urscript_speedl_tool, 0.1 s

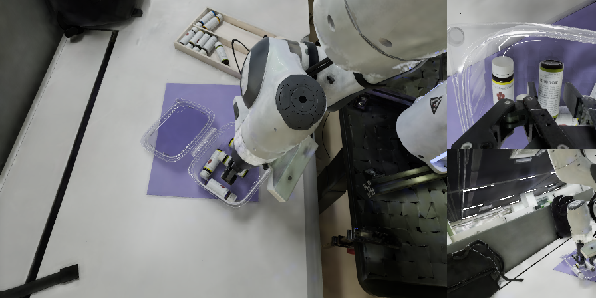R 17 641 276, -23 96 16, -55 0 -83, 37. Camera 668, -1 90 45, 100 1 0

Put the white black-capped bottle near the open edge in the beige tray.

speedl(in_tool([0.000, 0.000, 0.000, 0.00, 0.00, 0.00]), a=5)
rq_move(146)
